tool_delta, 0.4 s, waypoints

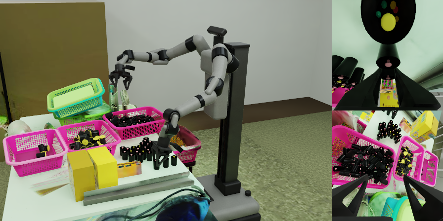R -260 533 1858, 11 81 -58, -67 -37 -64, 83. L -45 775 1399, -30 94 -15, 42 -1 -91, 29. Camera 807, 0 34 94, 100 0 0

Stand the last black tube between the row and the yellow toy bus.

R500500500500500500501 L500500501501499500529
